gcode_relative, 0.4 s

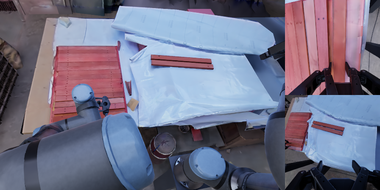R 309 -540 439, 31 23 -92, 15 -97 -19, 88. L 348 192 37, 20 4 -98, -98 1 -20, 42. Camera -74 85 870, 52 -19 -83, -18 -98 11

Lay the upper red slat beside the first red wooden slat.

T1 G91 G1 X0.0 Y0.0 Z0.0 A0.0 B0.0 C0.0 S87.6
T2 G91 G1 X6.0 Y-0.2 Z0.6 A0.0 B0.3 C0.2 S42.5
